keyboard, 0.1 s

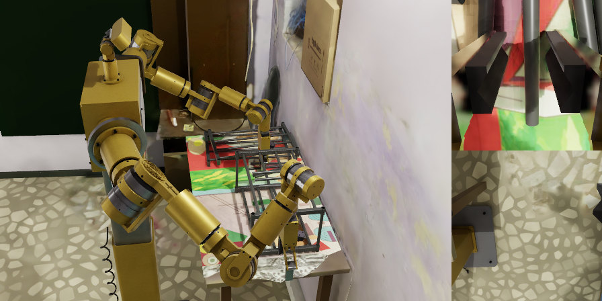R 181 1158 1060, 2 100 2, 11 2 -99, 91. L 176 1401 1928, 2 98 21, 15 21 -97, 27. Camera 1426, 0 56 83, 100 0 0

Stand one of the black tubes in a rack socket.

L> d1 f1 k2
